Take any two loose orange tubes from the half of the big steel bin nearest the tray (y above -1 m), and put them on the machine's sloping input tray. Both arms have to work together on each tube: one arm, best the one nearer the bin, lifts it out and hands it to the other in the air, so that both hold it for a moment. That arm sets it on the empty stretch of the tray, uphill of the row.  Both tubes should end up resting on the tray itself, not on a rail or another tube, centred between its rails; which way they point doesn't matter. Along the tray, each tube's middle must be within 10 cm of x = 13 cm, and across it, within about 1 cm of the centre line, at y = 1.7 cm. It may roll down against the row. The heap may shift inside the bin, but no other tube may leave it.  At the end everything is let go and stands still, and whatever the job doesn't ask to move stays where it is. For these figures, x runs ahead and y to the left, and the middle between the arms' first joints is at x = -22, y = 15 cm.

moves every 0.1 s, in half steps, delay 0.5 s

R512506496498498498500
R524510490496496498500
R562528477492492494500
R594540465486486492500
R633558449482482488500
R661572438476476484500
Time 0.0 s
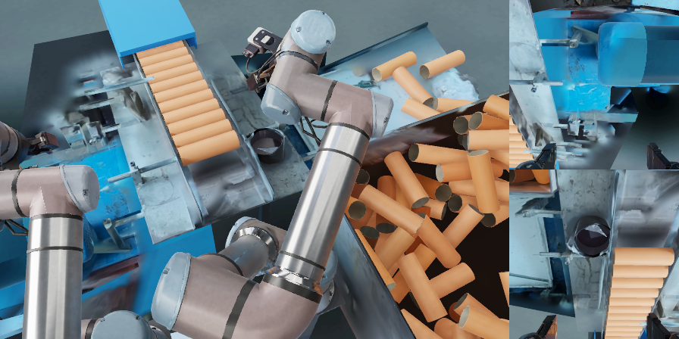C557 R511702442481587545408500461087 L378701389483587545407501463087

R681580430474474482500
R693586424472472482500
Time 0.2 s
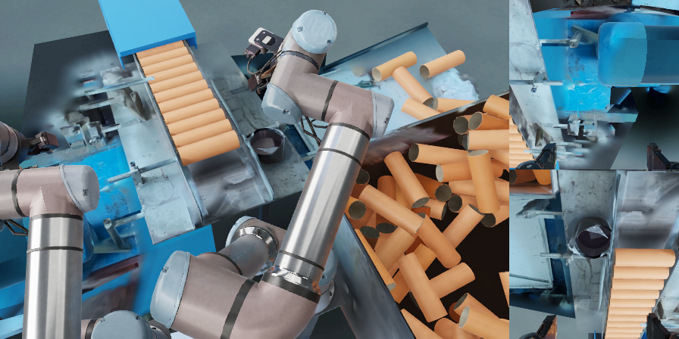C557 R513702442481588544408500461087 L378701389483587545407501463087

R699588422472472482500
R701590420470470482500
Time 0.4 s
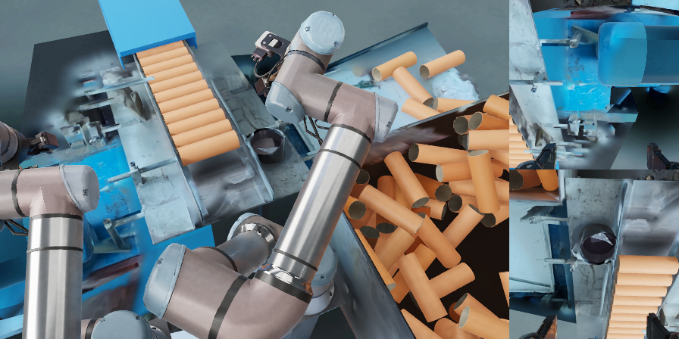C557 R518704440482589542409501458087 L378701389483587545407501463087

R703590420470470482500
R703590418470470482500
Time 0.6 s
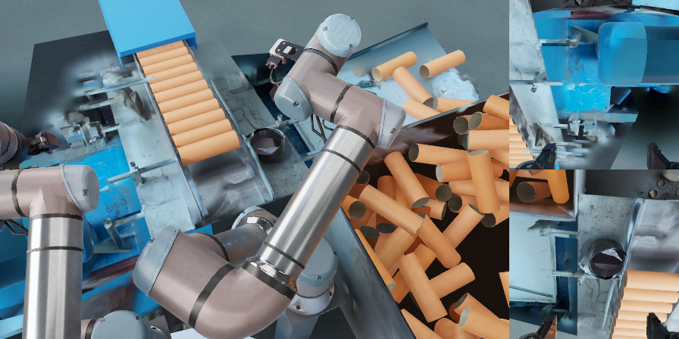C557 R527708437483591537411502454087 L378701389483587545407501463087

R705590418470470482500
R705590420470472482500
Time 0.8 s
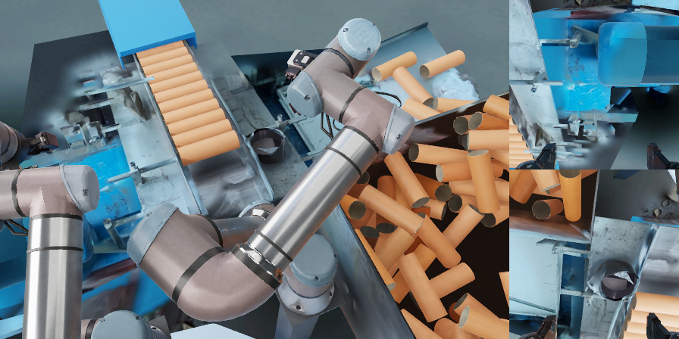C557 R539713433486594531414503449087 L378701389483587545407501463087

R693584424472472482500
R681580430474474484500
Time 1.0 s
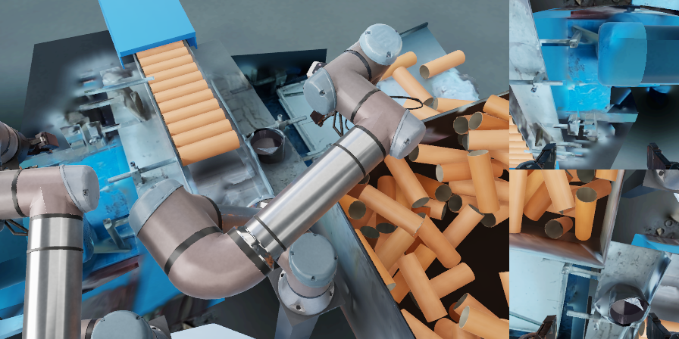C557 R551719428488596524417504444087 L378701389483587545407501463087

R645564441480480486500
R612550455484484490500
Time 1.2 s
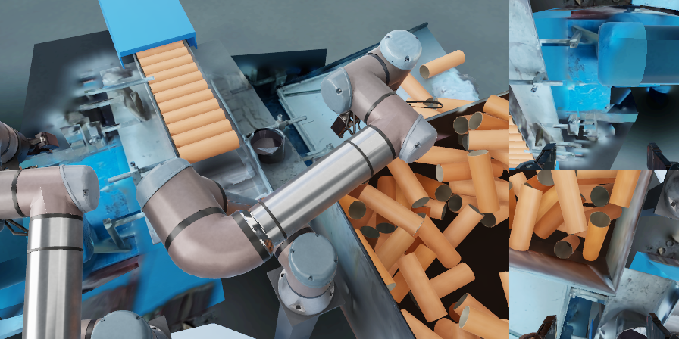C557 R563724423491598518421503439087 L378701389483587545407501463087

R572532471490490494500
R544520482494494496500
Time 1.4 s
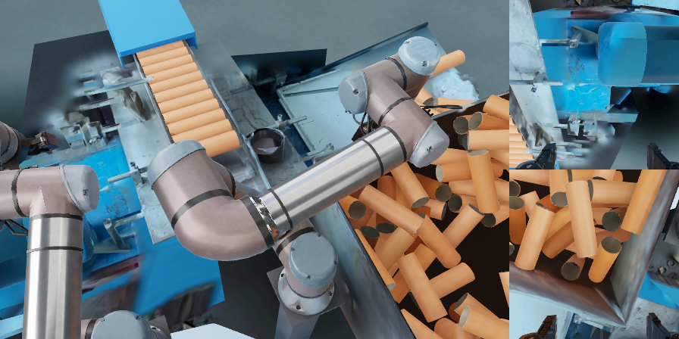C557 R576729419494599511425503434087 L378701389483587545407501463087

R522512490
R512506494
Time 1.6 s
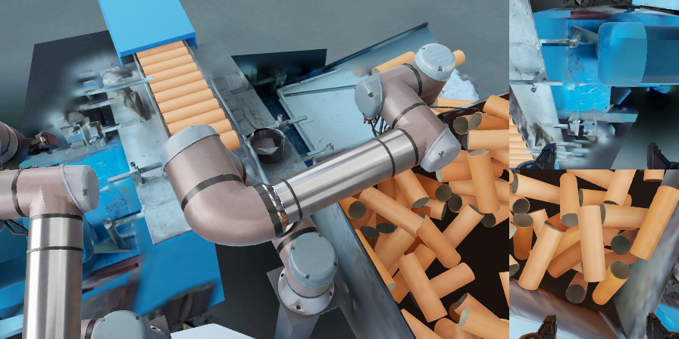C557 R587734415497600505429502430087 L378701389483587545407501463087

R506504496
hold
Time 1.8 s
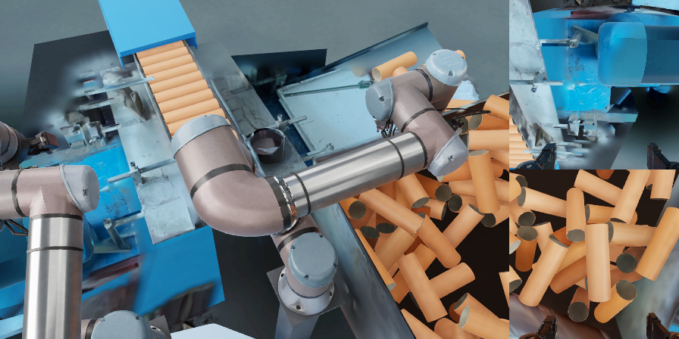C557 R594737412499600502431501427087 L378701389483587545407501463087

hold
hold
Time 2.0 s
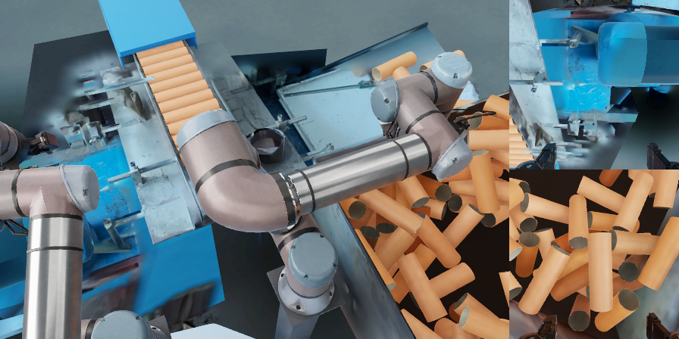C557 R597739410500600500433500426087 L378701389483587545407501463087

hold
hold
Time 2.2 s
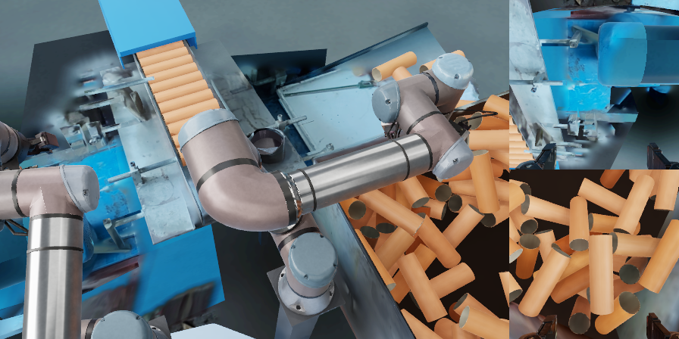C557 R598739410500600500433500426087 L378701389483587545407501463087

R496514500
R496530500
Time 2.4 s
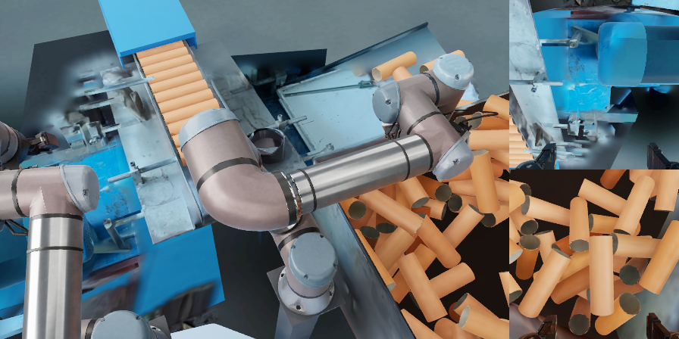C557 R599739410501600500433500426087 L378701389483587545407501463087

R492576498498498498500
R488616496496496496500
R484656494496494494500
R482686494494494494500
R486692494496494496500
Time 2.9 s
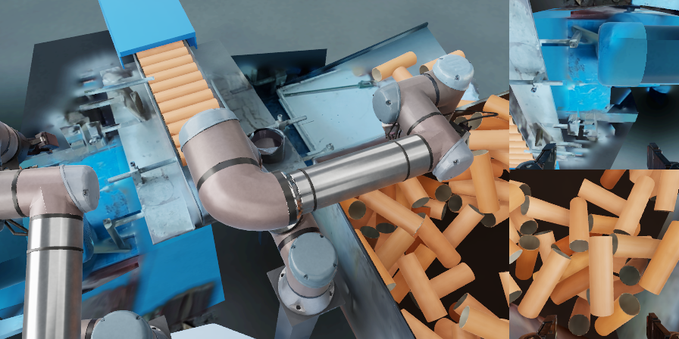C557 R599740410500600500433500426087 L378701389483587545407501463087

R488688494496496496500
R492656494
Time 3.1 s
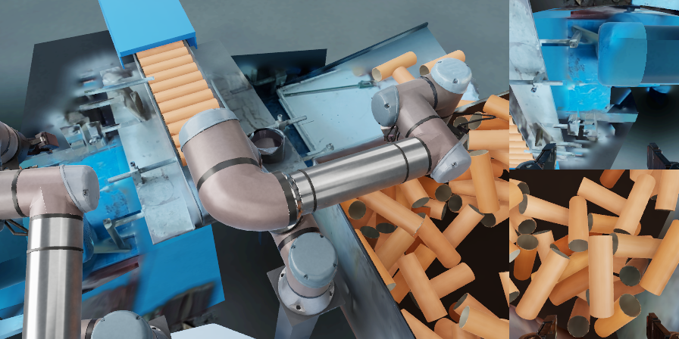C557 R598743410501600500433500426087 L378701389483587545407501463087

R494624494
R496582496
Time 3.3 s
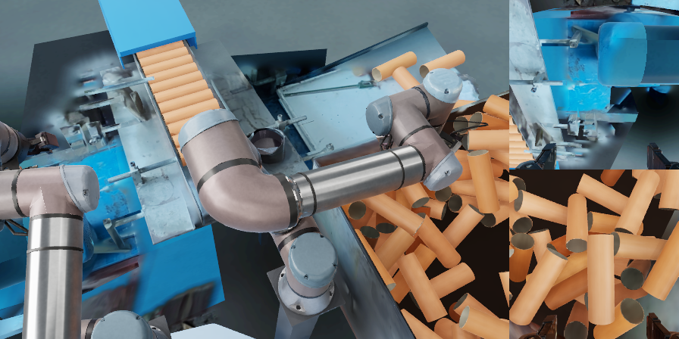C557 R598752409502600499434500425087 L378701389483587545407501463087

R498550498
R498526500
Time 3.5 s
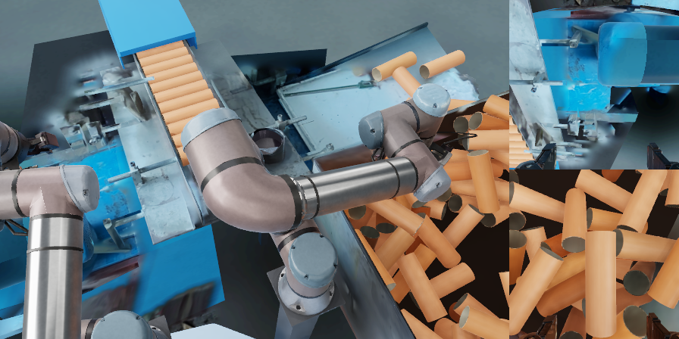C557 R597764409503600498435500424087 L378701389483587545407501463087

R500512500
R500504500
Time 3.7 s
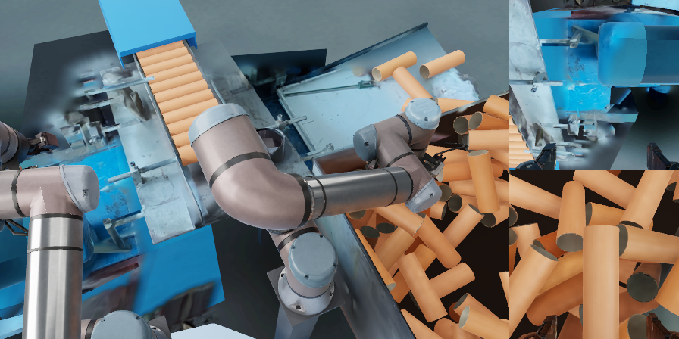C557 R597774409504600497435500424087 L378701389483587545407501463087

hold
hold
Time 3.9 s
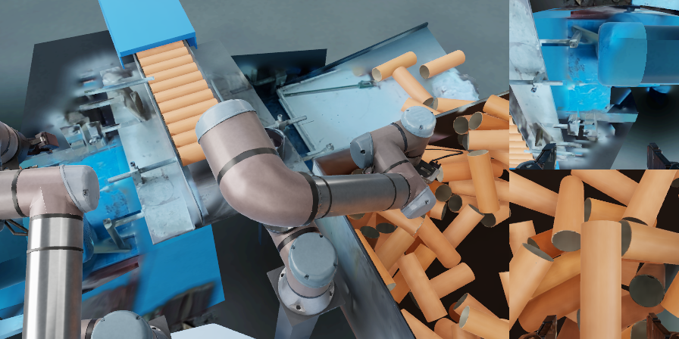C557 R596780408504600497435500424087 L378701389483587545407501463087

hold
R500516500
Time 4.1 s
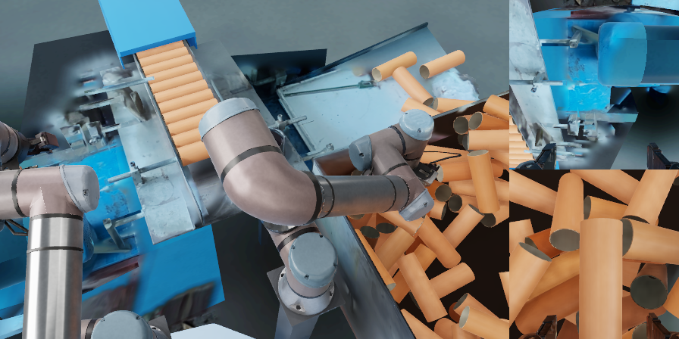C557 R596782408504600497435500424087 L378701389483587545407501463087

R500530498
R500554496502500502500
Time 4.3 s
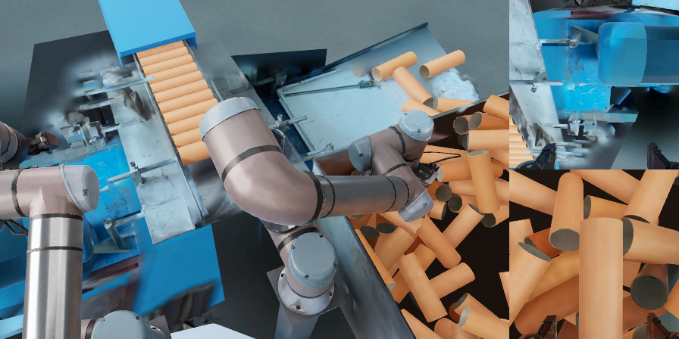C557 R596782408504600497435500424087 L378701389483587545407501463087

R500572496
R500578496
R500582496
R500574498
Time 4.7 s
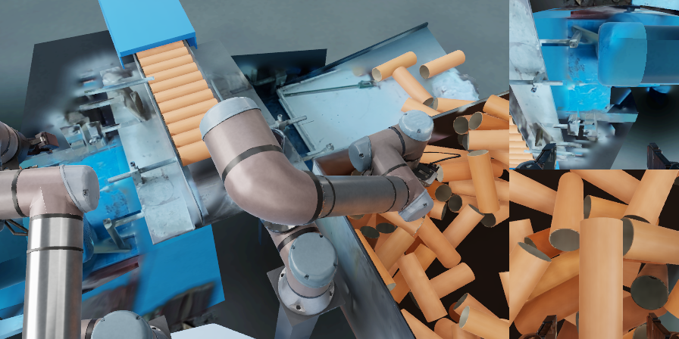C557 R596783408504600497435500424087 L378701389483587545407501463087

R502568498
R500548498500500500460
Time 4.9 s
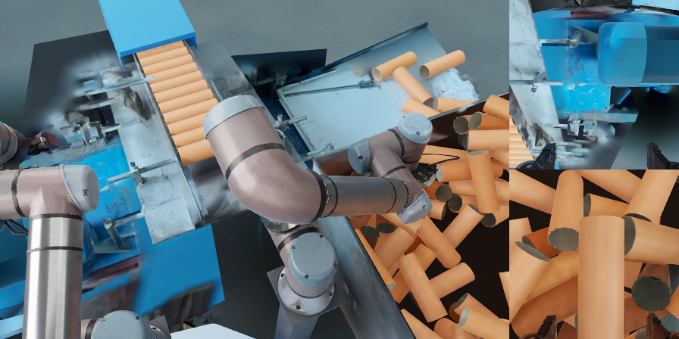C557 R596785408504600497436500424087 L378701389483587545407501463087

R500530498500500500460
R500516500500500500460
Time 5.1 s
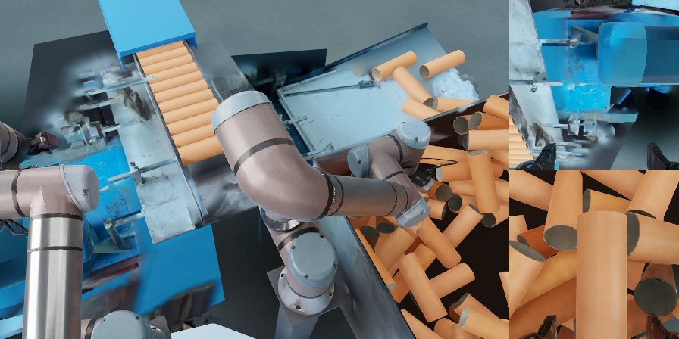C557 R596790408503600497436500424087 L378701389483587545407501463087

R500506500
R500502500500500500460
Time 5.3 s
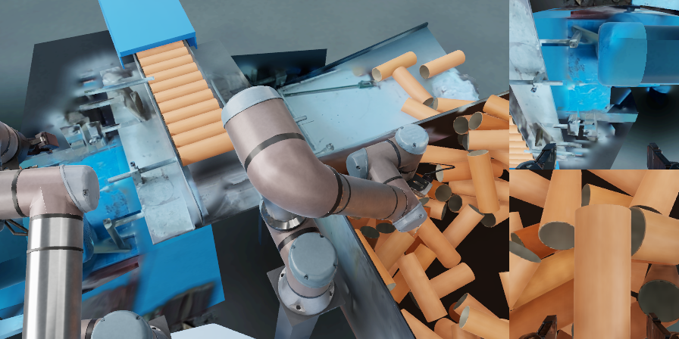C557 R596795407503600497436500424087 L378701389483587545407501463087

R500500500500500500460
R500500500500500500460
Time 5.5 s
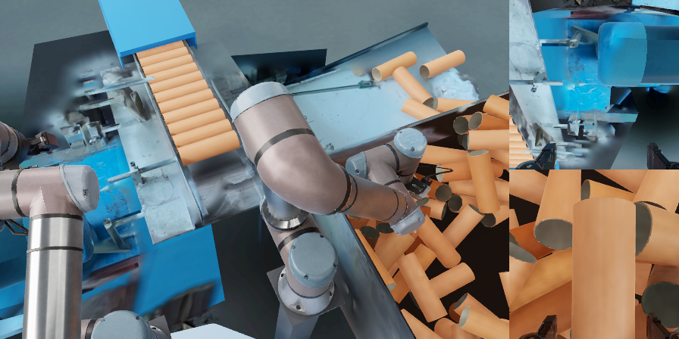C557 R596798407503600497436500424087 L378701389483587545407501463087

R500498500500500500460
R500484500500500500460
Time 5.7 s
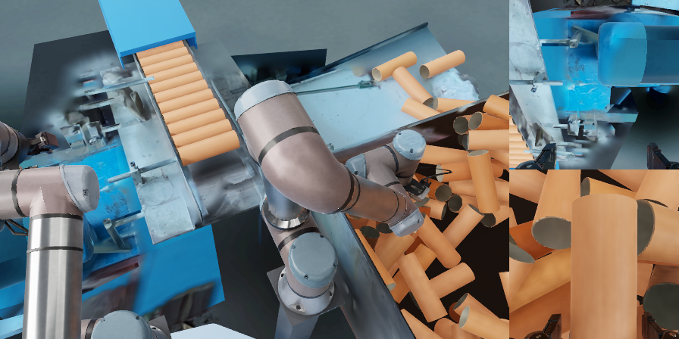C557 R596799407503600497436500423071 L378701389483587545407501463087

R500470500
R500430500
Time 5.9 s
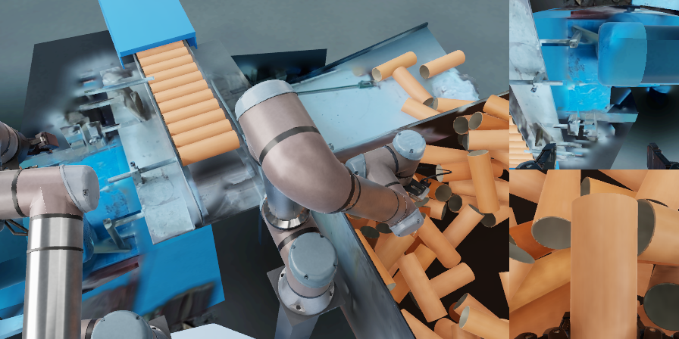C557 R596800407503600497436500423057 L378701389483587545407501463087

R502394502
R502354502
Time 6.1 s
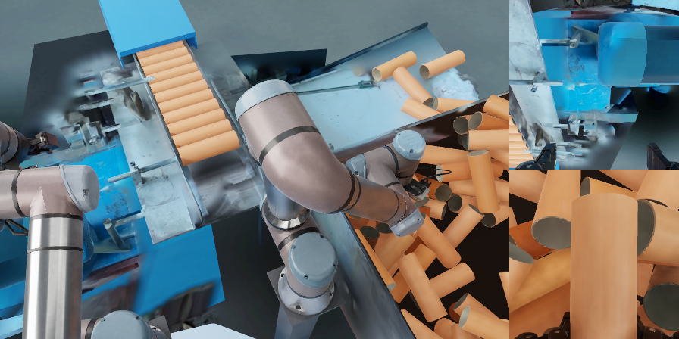C557 R596800407503600497436500423057 L378701389483587545407501463087

R500326502
R500312502
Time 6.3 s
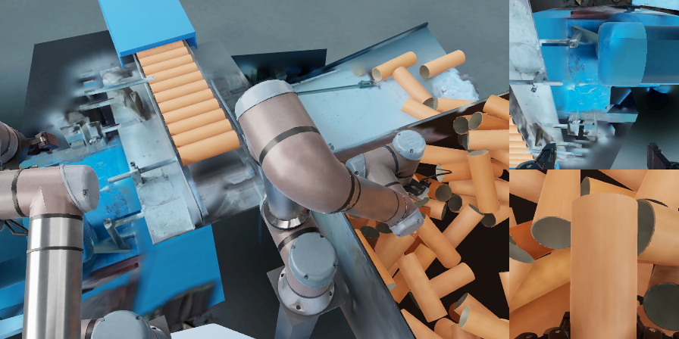C557 R596799407503600497436500423057 L378701389483587545407501463087

R498306500
R498336500
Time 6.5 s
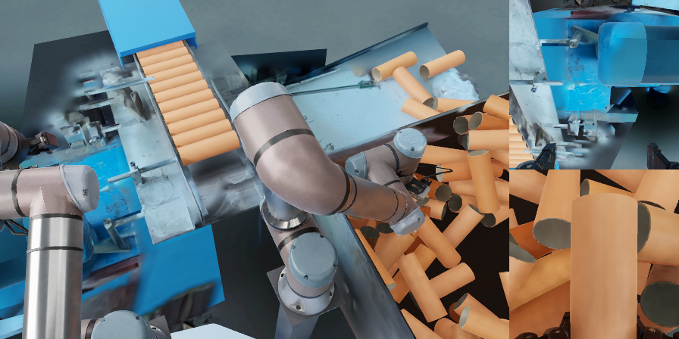C557 R596796407503600497436500423057 L378701389483587545407501463087

R496366500
R496410500
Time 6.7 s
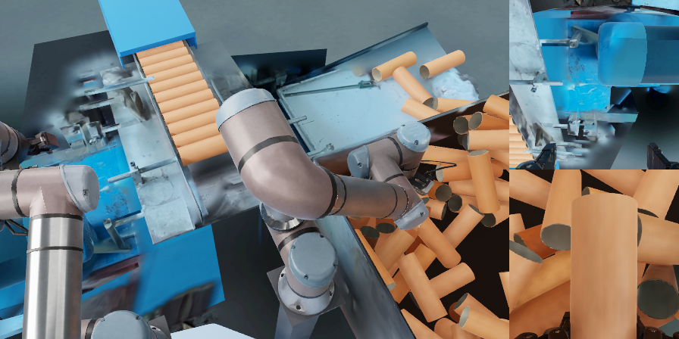C557 R596789407503600497436500423057 L378701389483587545407501463087

R498444500
R500470500
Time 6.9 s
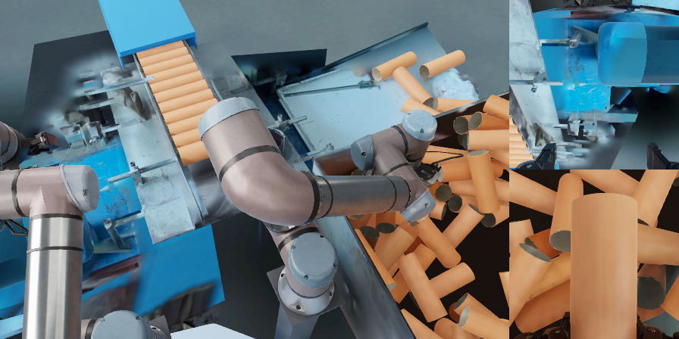C557 R597778408503600497436500423056 L378701389483587545407501463087

R500484500
R500492500
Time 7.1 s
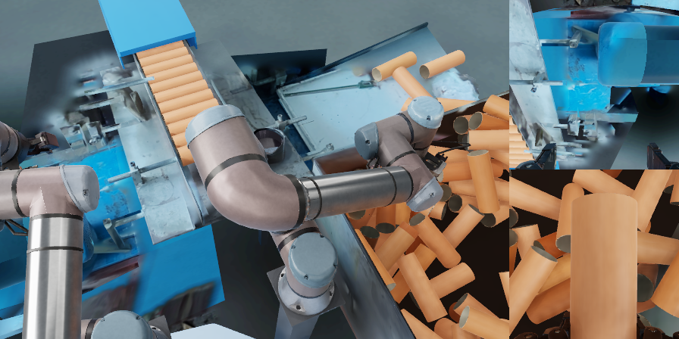C557 R597767408503600497436500423056 L378701389483587545407501463087

hold
hold
